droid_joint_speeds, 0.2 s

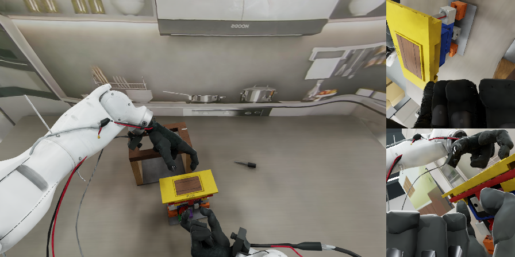R joints 88 58 -133 -87 131 35 10, 367 -10 128, 93 22 30, 21 -98 6, 21, tips -18 -132 177, -17 -167 176, -15 -132 119, 0 -126 108, 13 -127 98. L joints 30 -73 -36 -43 2 -41 -70, 465 40 180, -86 -34 -38, 51 -58 -63, 66, tips -34 115 193, -31 195 191, -9 142 118, 2 139 106, 16 129 87. Camera 96 -6 694, 72 1 -69, 3 -100 1

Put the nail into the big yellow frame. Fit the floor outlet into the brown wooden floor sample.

[-0.18, -0.37, 0.10, -0.54, -0.30, -0.50, -0.21, 0.74, 0.000, 0.000, 0.000, 0.000, 0.000, 0.000, 0.000, 0.000, 0.000, 0.000, 0.000, 0.000, 0.000, 0.000, 0.000, -0.23, -0.11, 0.04, 0.14, 0.00, 0.04, -0.24, 0.09, -0.090, -0.076, -0.017, -0.101, 0.073, -0.007, 0.000, 0.000, 0.000, 0.000, 0.000, 0.000, 0.000, 0.000, 0.000]
